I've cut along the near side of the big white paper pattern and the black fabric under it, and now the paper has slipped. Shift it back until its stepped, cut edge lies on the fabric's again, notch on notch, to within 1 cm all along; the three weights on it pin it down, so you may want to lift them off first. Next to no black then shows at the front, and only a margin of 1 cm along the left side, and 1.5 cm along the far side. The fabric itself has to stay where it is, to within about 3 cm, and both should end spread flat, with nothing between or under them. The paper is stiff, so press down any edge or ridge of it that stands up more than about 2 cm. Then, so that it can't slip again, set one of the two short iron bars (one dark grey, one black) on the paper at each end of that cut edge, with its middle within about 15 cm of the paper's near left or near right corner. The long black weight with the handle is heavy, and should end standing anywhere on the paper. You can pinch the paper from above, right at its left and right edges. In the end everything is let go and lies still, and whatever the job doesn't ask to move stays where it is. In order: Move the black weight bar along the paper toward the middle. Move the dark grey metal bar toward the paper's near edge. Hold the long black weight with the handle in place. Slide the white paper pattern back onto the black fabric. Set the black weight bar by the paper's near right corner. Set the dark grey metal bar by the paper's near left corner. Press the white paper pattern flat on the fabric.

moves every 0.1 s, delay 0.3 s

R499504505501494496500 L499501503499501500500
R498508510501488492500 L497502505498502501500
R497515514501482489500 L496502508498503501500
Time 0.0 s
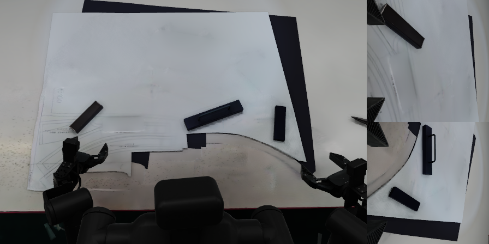C569 R612757318467558574592503538108e601762213 L420787342518556581597501478109e430779222

R497518517501478486500 L496503510498504501500
R497520518501477485493 L495504512496504501494
R496520518501476484493 L494504514496505502494
R496520519501475483491 L493503517496506502491
R497520520501474483494 L492505518495506502494
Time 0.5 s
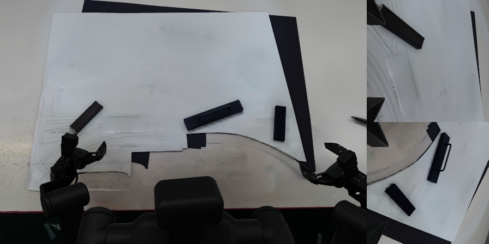C569 R612762325459563566576484563108e606758213 L418788345521560578596502473108e423778226

R497521521502473483494 L491504519495506502493
R497520522502473482500 L491505519494507502495
R497520522502473482494e529472534 L490505518494507503493
R498519522502473482500e528469537 L490505518495506503495
R499521521501473482494 L492505518495506502494
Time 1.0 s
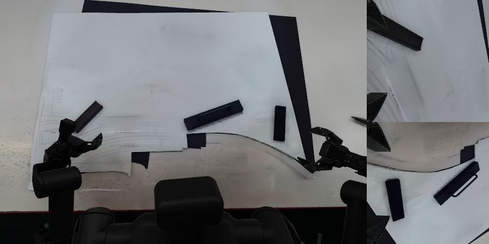C569 R610771334454574550536464586098e618750221 L415790353526566571593503464099e410774237

R498520523502473482500 L492505517495506502495
R499519524503474481494 L491504517495506502494
R499519523502474481500 L492504516495505502500
R499517520501475483495 L492503516496505502494
R501515517501477484500 L493504515496505502500
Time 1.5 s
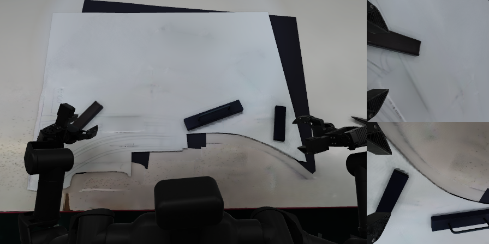C569 R609782347463588530471458586090e632732243 L410794363531575559587503452089e398765250

R503516515501479484495 L492504514496505502495
R503517513501478483500 L493503514496505501500
R502520514500476481494 L493503513496504501495
R500521517501474480500 L494502512497504502500
R498519518501475482495 L495502510497503502500
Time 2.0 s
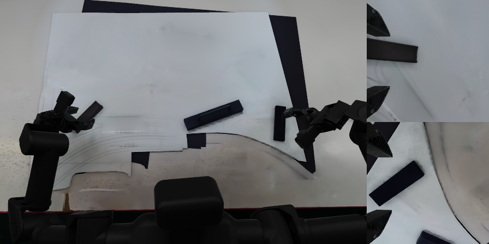C569 R608789358478595523427468561084e633703268 L406796370533580550582501443082e392758260

R497518517501477485500 L496501508498502501500
R497514513501483489500 L497500506499502501500
R497510508500489492500 L496501505499502501500
R499505504500495496500 L497501503
R498501502 L498500501
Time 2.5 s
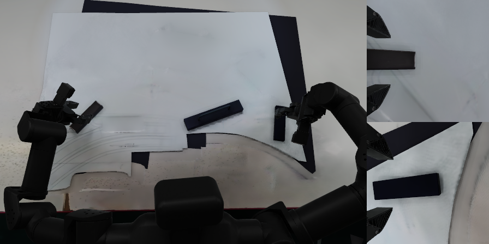C569 R608797368499598521403494523078e622690289 L404798375534583544579500439078e390753267

hold
hold
R499508500500500500494 L499508499499500500494
R499517499500500500494 L498516498499500500494
R499523496500499500492 L499523497500500500492
R498524495500499500494 L499525497500499500494
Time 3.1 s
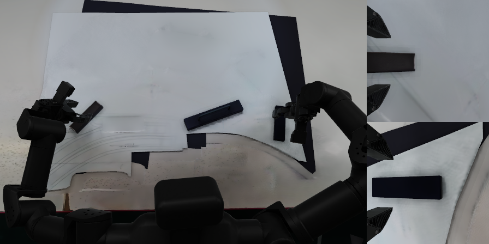C569 R608800369503598521401499516077e620690293 L403798376534584543578500437077e390752268

R497520495499500500494 L499521497499499500494
R498516496 L499515498
R498508499500500500460 L500509499500500500460
R500503500500500500460 L500504499500500499460
R499500500500499500460 L500501499500500499460
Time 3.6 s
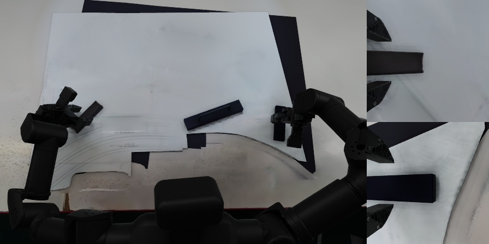C569 R608809368503598521401500516068e620694294 L403808375534584543578500438067e392755267

R500501499500499500460 L498501500500499500460
R500501500500500500460 L498501500500499500460
R500500499500500500460 L499501500500500500460
R499500499
R499501500
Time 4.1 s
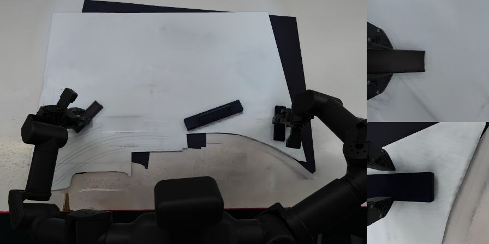C569 R607811368503598521401500516044e620694295 L403809375535584542578499437041e393756267

R500501500
R500500499
R499494499 L499492499
R499487499 L499484499
R493478497 L502476487501503501490
R486471498 L505470477502506501490
R471478489 L505479465502507500490
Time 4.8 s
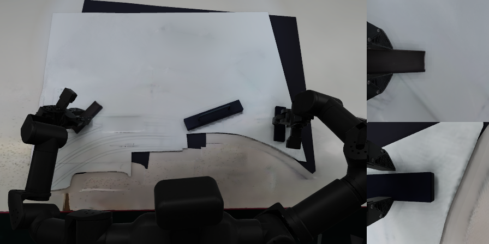C569 R607810366503598520401500515044e620694294 L403809374534584541578499438041e392755265

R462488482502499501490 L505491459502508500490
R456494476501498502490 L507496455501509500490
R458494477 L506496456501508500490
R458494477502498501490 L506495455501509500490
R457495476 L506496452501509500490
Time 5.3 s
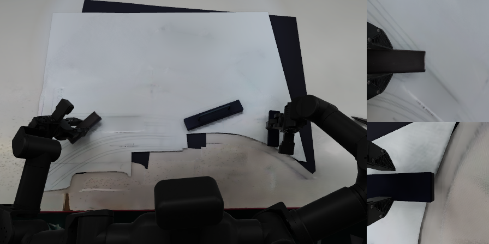C569 R596804358504598520401501515044e624693287 L404802357538584538571499430041e387753251

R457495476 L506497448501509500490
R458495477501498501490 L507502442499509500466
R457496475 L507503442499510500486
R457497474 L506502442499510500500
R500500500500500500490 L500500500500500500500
